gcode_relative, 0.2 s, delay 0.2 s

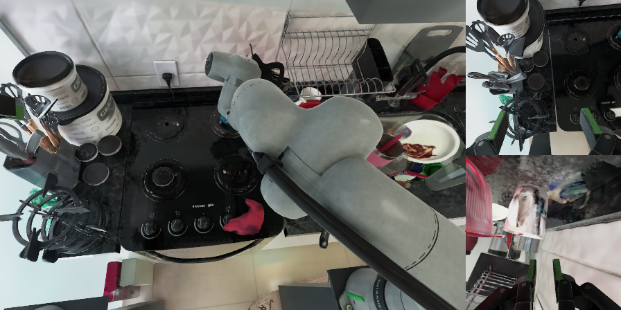R 716 -325 138, 17 -88 -45, 93 29 -23, 25. L 352 333 469, 49 0 -87, -3 -100 -1, 91. Camera 75 -15 790, 47 -9 -88, -10 -99 5

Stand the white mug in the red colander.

T1 G91 G1 X4.6 Y-7.6 Z0.0 A0.4 B0.3 C-0.3 S25.6
